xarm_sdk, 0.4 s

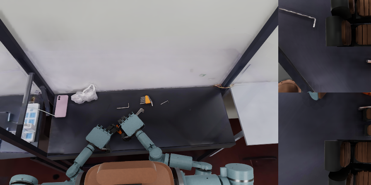R 358 11 24, -13 -18 -98, -97 -16 16, 76, tips -75 -64 115, -93 -150 119, -71 -165 115, -14 -82 62, 6 -92 53. L 295 128 22, -18 3 -98, 96 -21 -18, 118, tips -80 58 118, -106 189 104, -82 203 99, -12 82 61, 8 92 53. Camera -28 -20 1284, 45 -3 -89, -5 -100 1
right.set_servo_cartesian([357.7, 11.0, 24.4, 170.8, -8.6, -79.1])
right.set_gripper_position(444)
right.move_thumb(-74.9, -63.7, 115.1)
right.move_index(-93.0, -150.1, 118.8)
right.move_middle(-71.0, -165.1, 115.4)
right.move_ring(-14.3, -82.0, 61.9)
right.move_little(5.5, -92.0, 53.5)
left.set_servo_cartesian([294.6, 128.2, 21.7, -169.7, 0.2, 77.8])
left.set_gripper_position(683)
left.move_thumb(-79.6, 58.0, 117.5)
left.move_index(-106.4, 189.5, 104.1)
left.move_middle(-82.2, 202.9, 99.1)
left.move_ring(-12.1, 82.4, 60.9)
left.move_little(8.2, 91.8, 52.6)

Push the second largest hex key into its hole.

right.set_servo_cartesian([351.6, 17.7, 24.2, 170.8, -8.7, -78.9])
right.set_gripper_position(452)
right.move_middle(-70.8, -164.7, 115.4)
right.move_ring(-14.2, -81.9, 61.6)
right.move_little(5.5, -92.0, 53.6)
left.set_gripper_position(675)
left.move_thumb(-80.4, 58.4, 117.5)
left.move_middle(-82.2, 202.8, 99.2)
left.move_ring(-12.1, 82.5, 61.0)
left.move_little(8.2, 91.9, 52.9)
